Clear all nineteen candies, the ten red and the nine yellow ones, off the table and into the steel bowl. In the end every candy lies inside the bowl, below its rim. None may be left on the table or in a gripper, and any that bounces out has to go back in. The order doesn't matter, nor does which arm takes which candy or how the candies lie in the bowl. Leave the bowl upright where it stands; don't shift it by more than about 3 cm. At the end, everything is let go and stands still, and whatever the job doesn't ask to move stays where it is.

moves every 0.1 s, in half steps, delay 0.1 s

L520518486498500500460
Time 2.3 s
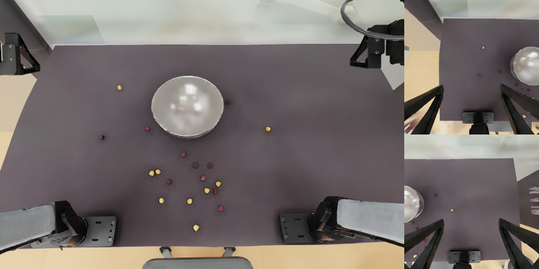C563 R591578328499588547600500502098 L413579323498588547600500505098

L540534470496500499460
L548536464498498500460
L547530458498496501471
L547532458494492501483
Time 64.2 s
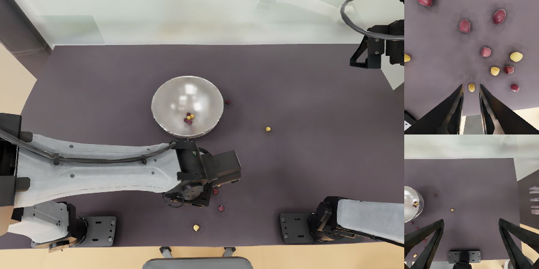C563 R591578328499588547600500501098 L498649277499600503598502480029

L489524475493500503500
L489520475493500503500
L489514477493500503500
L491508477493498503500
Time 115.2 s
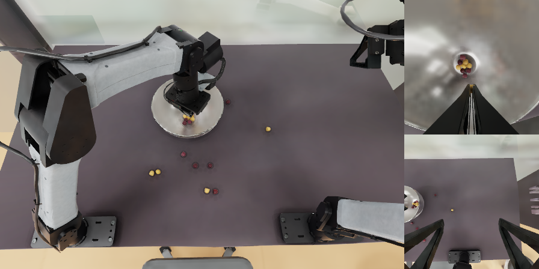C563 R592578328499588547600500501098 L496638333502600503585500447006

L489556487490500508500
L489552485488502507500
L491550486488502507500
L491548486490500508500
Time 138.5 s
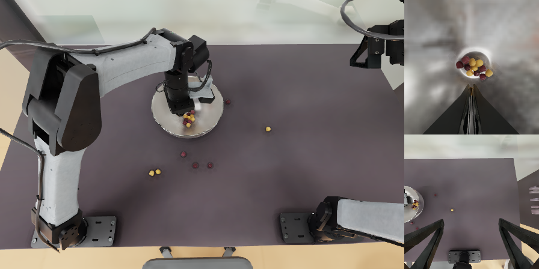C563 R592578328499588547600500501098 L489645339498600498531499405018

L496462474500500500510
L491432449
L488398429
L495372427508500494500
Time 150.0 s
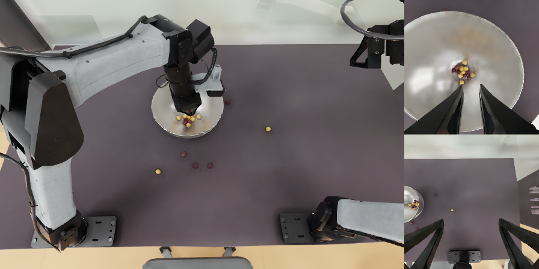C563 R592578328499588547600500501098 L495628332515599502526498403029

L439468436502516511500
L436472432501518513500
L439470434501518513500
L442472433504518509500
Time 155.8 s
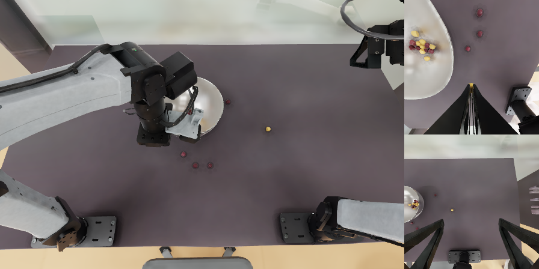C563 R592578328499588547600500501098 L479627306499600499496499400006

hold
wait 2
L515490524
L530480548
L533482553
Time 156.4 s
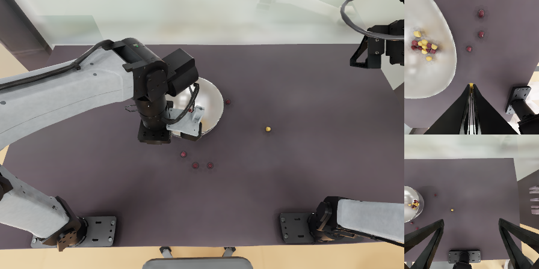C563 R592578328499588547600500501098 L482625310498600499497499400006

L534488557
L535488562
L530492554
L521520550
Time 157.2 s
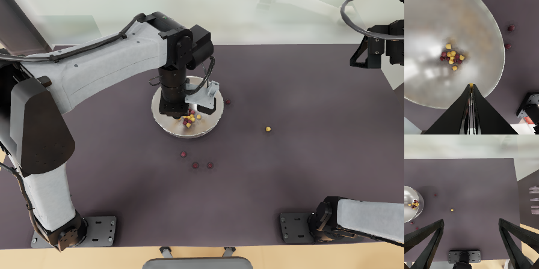C563 R592578328499588547600500501098 L489630327497600498497498400006

L501554531
L496542516
L496542507
L497540505
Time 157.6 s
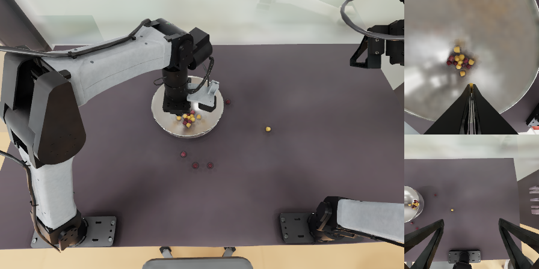C563 R592578328499588547600500501098 L489635333499600500497500400006

L495544505
L491544502
L492540498
L493536496
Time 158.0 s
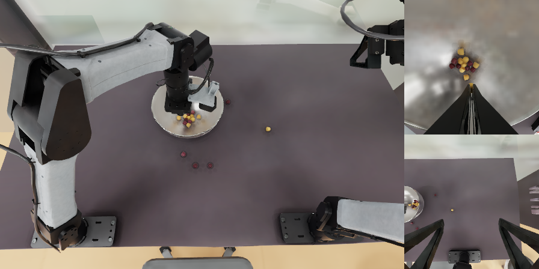C563 R592578328499588547600500501098 L490639335499600501497501400006

L493536496
L490536498
L490536498
L491530494
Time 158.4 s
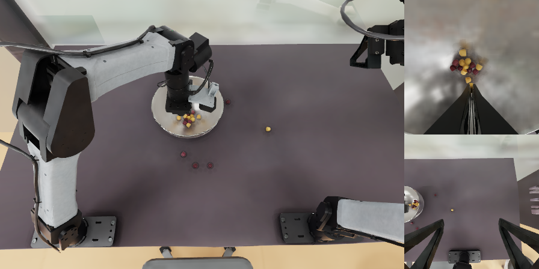C563 R592578328499588547600500501098 L490642337499600501497501400006

L492526490
L493522488
L493520488
L494520488
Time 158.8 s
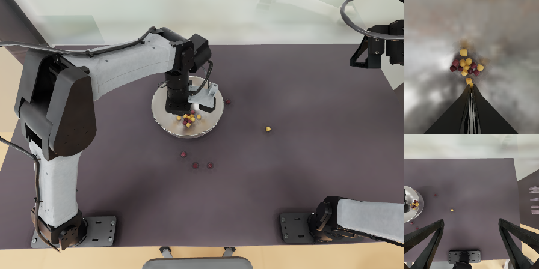C563 R592578328499588547600500501098 L489642337499600500497500400006

L494518490
L496514493
L497510495
L499506496
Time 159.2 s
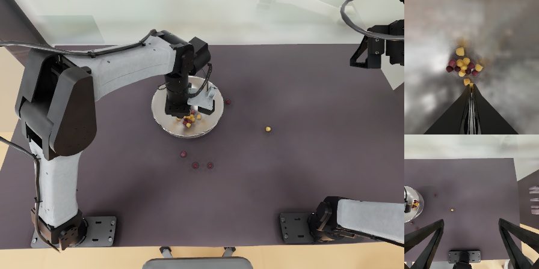C563 R592578328499588547600500501098 L489644336498600499497499400006

L500504498
hold
hold
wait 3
L500496500500500498523
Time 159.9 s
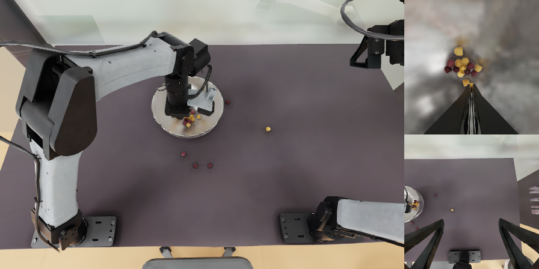C563 R592578328499588547600500501098 L489645335498600498496498400006

L500494500500500498523
L519470482500510500511
L537446466500520500500
L552422461503532497500
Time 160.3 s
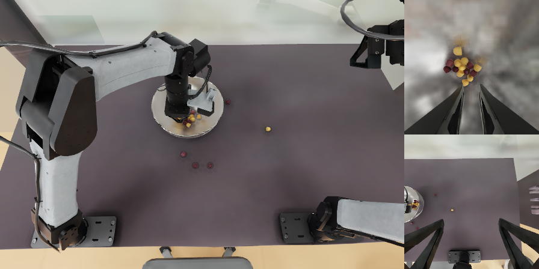C563 R592578328499588547600500501098 L488644333495600496494495400029

L568404465508542492500
L565398466508546492500
L565394466509548490500
L565400460507550489500
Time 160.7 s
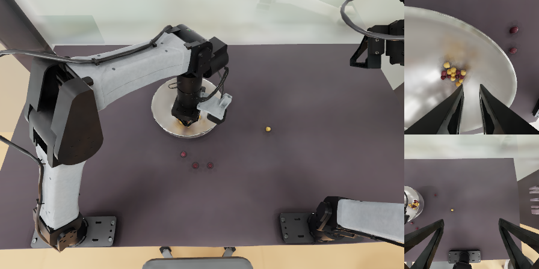C563 R592578328499588547600500501098 L498632326495600496472495404029

L563410451506550491500
L554442437504548493500
L548468427503546495500
L531482439501534496500
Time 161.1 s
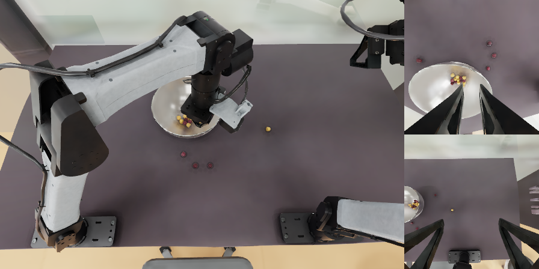C563 R592578328499588547600500501098 L507624317496600498449497414029

L519492437501530496500
L516496432504528493500
L513490437504524493500
L511504443504516493500
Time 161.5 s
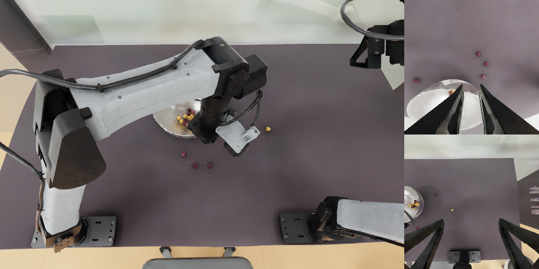C563 R592578328499588547600500501098 L510628306494600497436494423029

L511522453504508493500
L506528458501502494500
L501538469
L502538482503498495500
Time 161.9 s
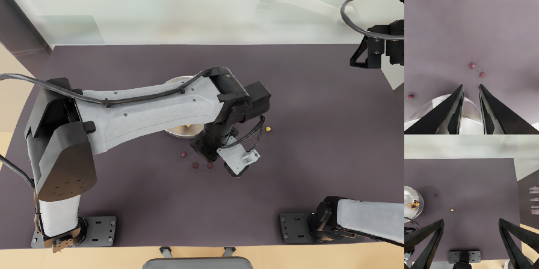C563 R592578328499588547600500501098 L511637301495600498432496426029

L500536490501496494500
L502516490
L502514490
L504516493
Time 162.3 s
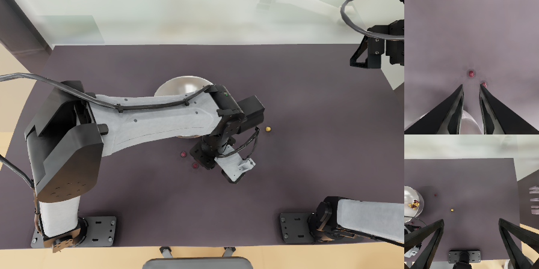C563 R592578328499588547600500501098 L511645300497600499433497426029

L502518490
L500518490
L500516490
L502514490
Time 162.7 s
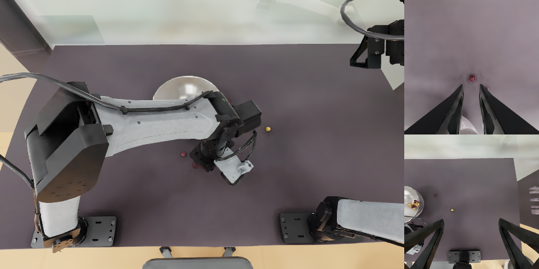C563 R592578328499588547600500501098 L511649300498600500433498426029

L502514490
L502516490
L500518490
L502514490
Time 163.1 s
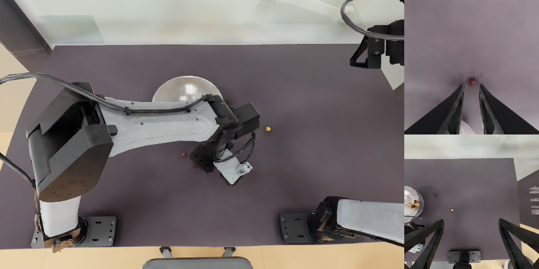C563 R592578328499588547600500501098 L511651300498600500433499426029

L502508490
L502504492
L502500492
L502500490
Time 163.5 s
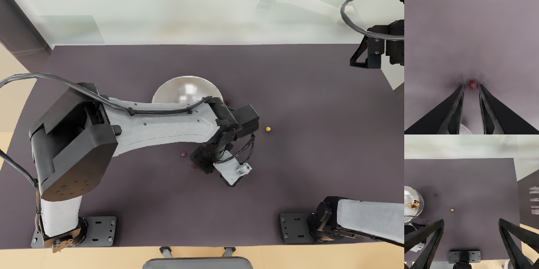C563 R592578328499588547600500501098 L511652300498600500433499426029

L502500490
L502500492
L502500492
L501500494
L501500494
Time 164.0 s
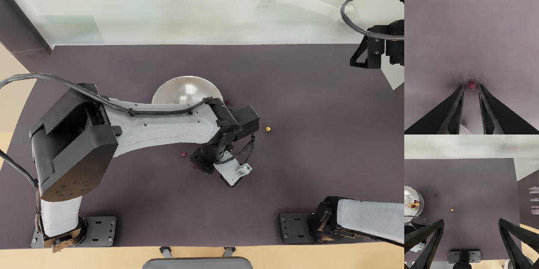C563 R592578328499588547600500501098 L511653300498600500433498425029

L503498497
hold
hold
hold
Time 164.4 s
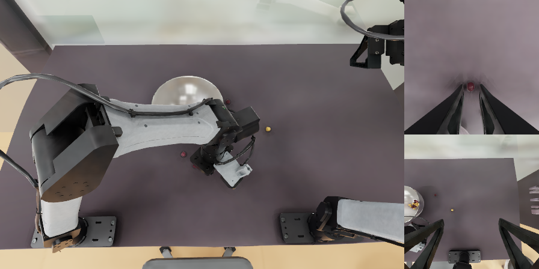C563 R592578328499588547600500501098 L511653299498600499434498425029

hold
L502498500500502500479
L500498500502502500479
L502498500502502500490
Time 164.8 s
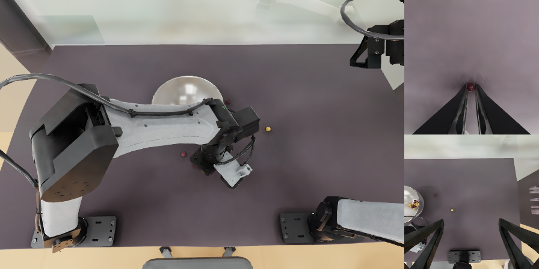C563 R592578328499588547600500501098 L511653299498600499434498425007

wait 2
L499498504
L499498504
L497462505500500498500
L494426507
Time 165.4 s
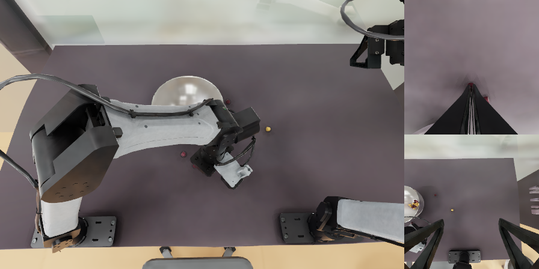C563 R592578328499588547600500501098 L510653298497600498433497426005

L496394524502500490500
L504372542507500479500
L502362554506500475500
L495366554504502476500
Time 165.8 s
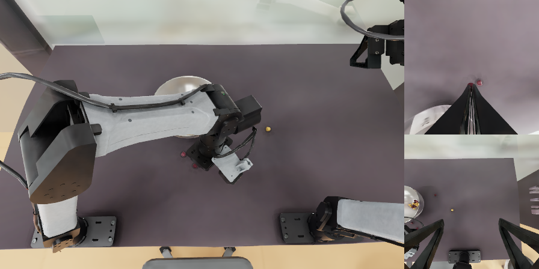C563 R592578328499588547600500501098 L508638301497600498434496425005

L500406537503504480500
L506442520504504484500
L504466507503504488500
L503472505502502490500
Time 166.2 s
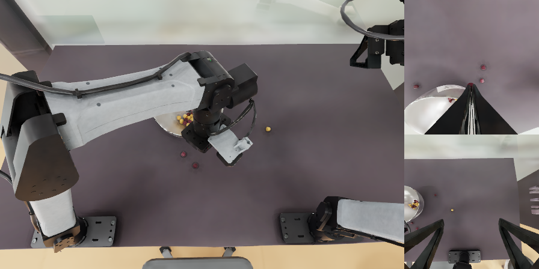C563 R592578328499588547600500501098 L508630305502600498433500426005

L503472505502502490500
L503472505502500492500
L503474505502500492500
L503482505501500494500
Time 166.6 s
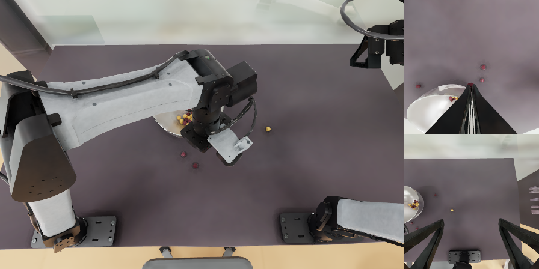C563 R592578328499588547600500501098 L508628306504600499433502426005

L501490504
L501496502
hold
hold
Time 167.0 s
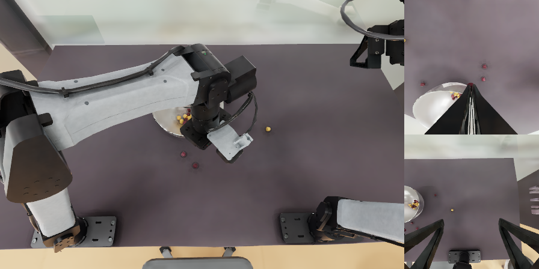C563 R592578328499588547600500501098 L508627306506600499433503426005

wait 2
L484492523499500498500
L470484548499500496500
L464480559499500494500
L466484566500504492500
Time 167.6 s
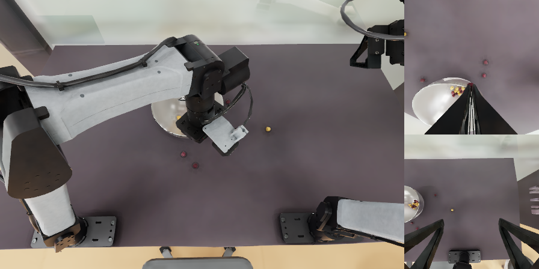C563 R592578328499588547600500501098 L504625313507600499435504424005

L470490565500506490500
L476494558500506490500
L487524556498508491500
L499548555496508491500
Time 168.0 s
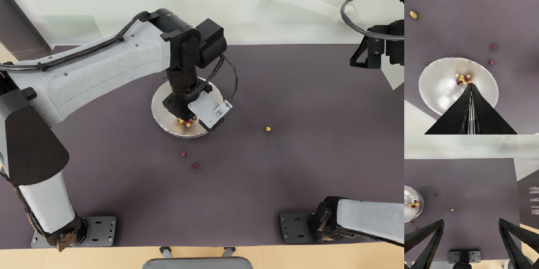C563 R592578328499588547600500501098 L499622323513599500435508424005

L506564553496508493500
L507580549493506494500
L510584545493506494500
L507584539491504494500
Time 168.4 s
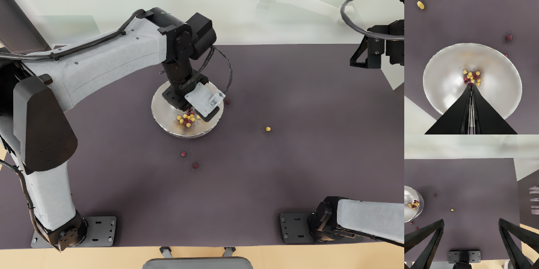C563 R592578328499588547600500501098 L500628334520598501435514426005

L503570521490504500500
L503564513489504502500
L505560514492504500500
L506558520
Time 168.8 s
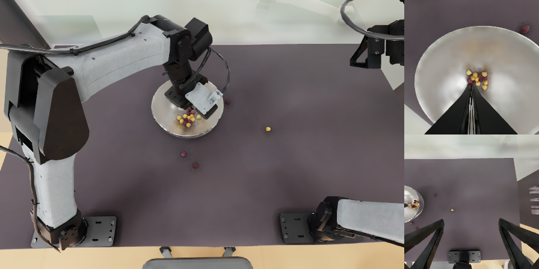C563 R592578328499588547600500501098 L500635337522598499434514426005

L504554519
L505548515
L505544514
L505542514
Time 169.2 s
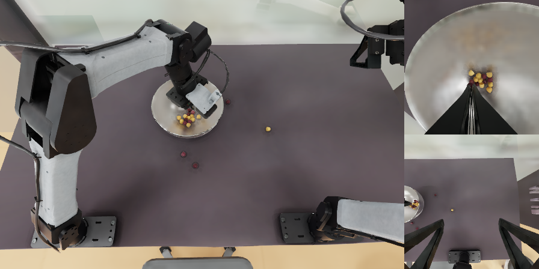C563 R592578328499588547600500501098 L500639340522597498434514426005

L503544513
L503544513
L502542509
L503536505
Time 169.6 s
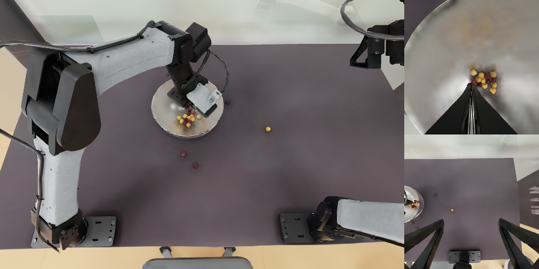C563 R592578328499588547600500501098 L500641342522597498434514426005

L503532503
L503532503
L504532501
L502534500
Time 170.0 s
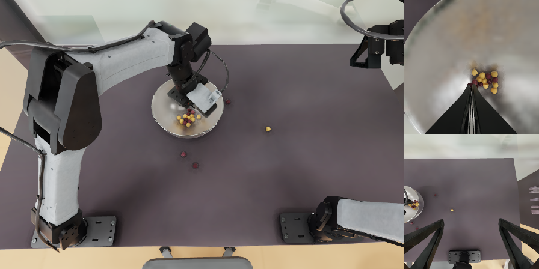C563 R592578328499588547600500501098 L501641342523597498434514427005

L500528498
L500514500
L500506500
hold
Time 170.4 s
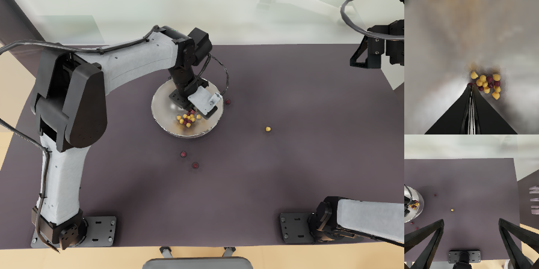C563 R592578328499588547600500501098 L501645342522598496433512426005

hold
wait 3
L500498500500500498524
L500496500500500498524
L493472468500504502512
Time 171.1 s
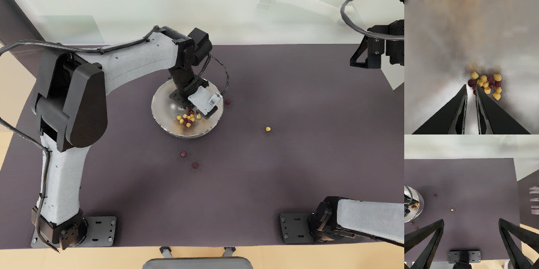C563 R592578328499588547600500501098 L501645343522597496434513426028

L488446436501508504500
L482422410504518507500
L484396400508524508500
L486392400512530511500
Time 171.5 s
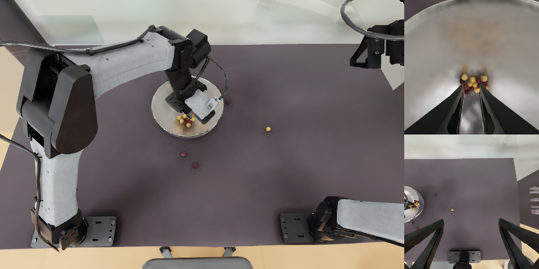C563 R592578328499588547600500501098 L499637333519598494429510430029

L482402403511530513500
L480424409509528514500
L481438413509524512500
L483452424509520512500
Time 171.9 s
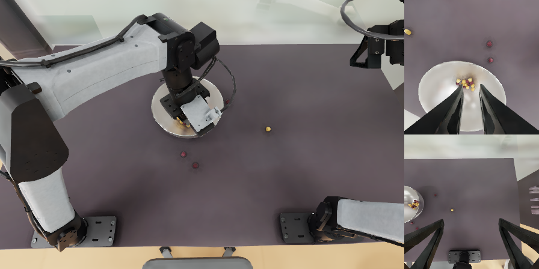C563 R592578328499588547600500501098 L499623318514599494419508442029

L491480424509520512500
L500506422509520512500
L503520425507518514500
L504538441507518512500
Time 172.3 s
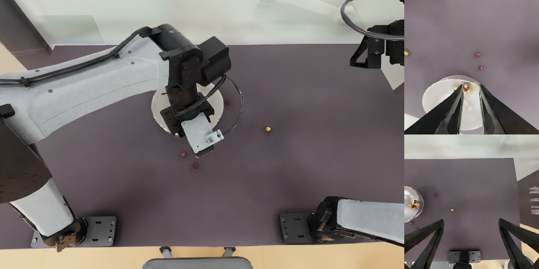C563 R592578328499588547600500501098 L500624306507600494412504453029

L502550455510516511500
L495556462509514512500
L490562473507516512500
L485570484507516512500
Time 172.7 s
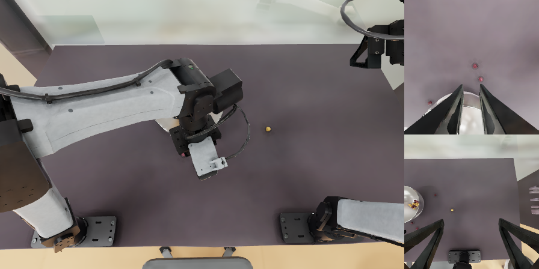C563 R592578328499588547600500501098 L503633300505600496408503461029

L482574490507516514500
L480558487505514515500
L480550487503510515500
L484544490504508509500
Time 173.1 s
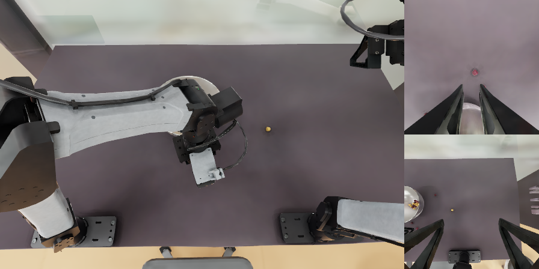C563 R592578328499588547600500501098 L502642300502600498406501466029

L484544490502506509500
L480542487502506511500
L484536488502504509500
L484530488502504509500
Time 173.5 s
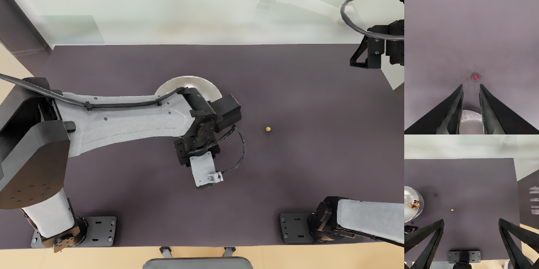C563 R592578328499588547600500501098 L502647301502600499406501467029

L484528488502504509500
L484528488502504509500
L482530488502504509500
L482526488500504508500
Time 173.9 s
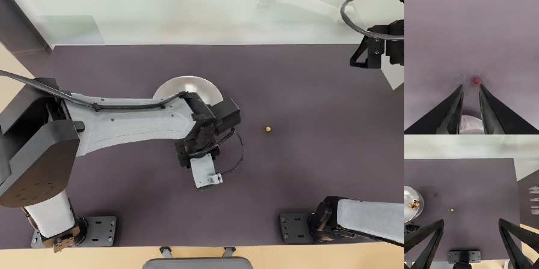C563 R592578328499588547600500501098 L502650301502600499406501467029

L482518488500504508500
L484514488502502509500
L484512488502502509500
L484512488502502509500
L484512488502502509500
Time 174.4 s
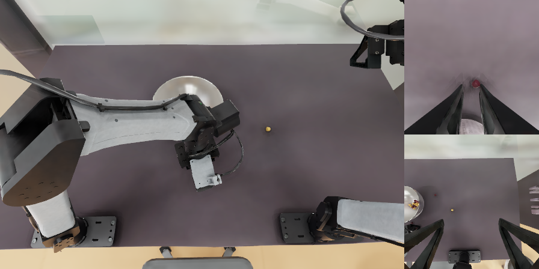C563 R592578328499588547600500501098 L502652300501600499405500468029

L488508491501502506500
L493504496
L496502499
hold
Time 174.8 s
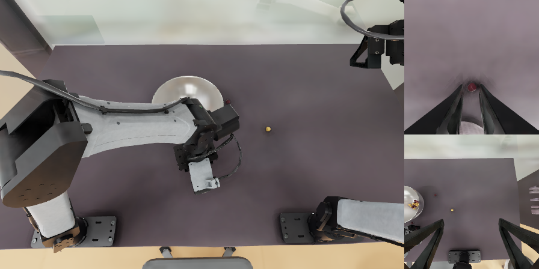C563 R592578328499588547600500501098 L501653299498600499405498469029

hold
hold
L499500498500500500478
L499500498500500500478
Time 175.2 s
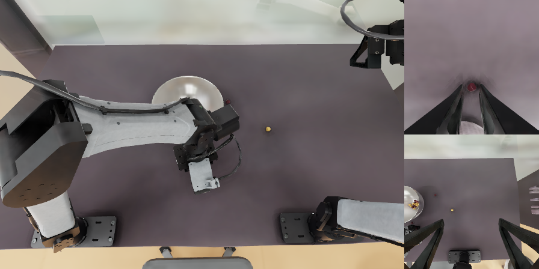C563 R592578328499588547600500501098 L500653299498600499405498469017

L500500500500500500491
hold
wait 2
L499456504499496496500
L498416508496492493500
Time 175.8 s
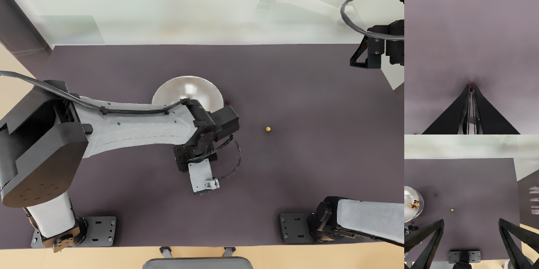C563 R592578328499588547600500501098 L499653298496600498405496469008

L505378524495486485500
L522352544497482470500
L523386540501484471500
L521432523501490478500
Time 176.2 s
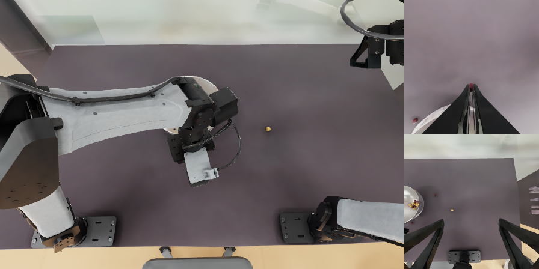C563 R592578328499588547600500501098 L498637302500600495407498463008

L513464505499496485500
L509472504498498489500
L509472506500498490500
L509472506500498490500
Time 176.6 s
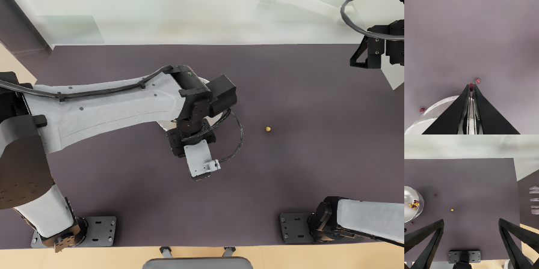C563 R592578328499588547600500501098 L499636302501600494407499462008

L511474507502498490500
L507478506502498492500
L503486503
L501494502
